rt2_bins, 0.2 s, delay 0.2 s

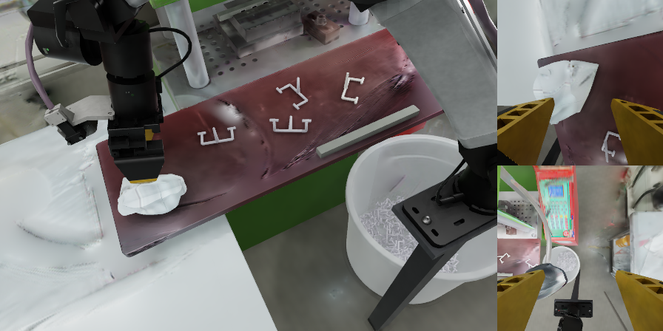R 272 -241 389, 49 2 -87, 1 -100 -1, 94. L 252 588 126, -16 28 -95, 97 -15 -20, 75. Camera -112 535 520, 57 -16 -81, -41 -90 -11

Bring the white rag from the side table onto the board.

0 128 128 128 128 128 128 0 126 129 129 117 120 121 169
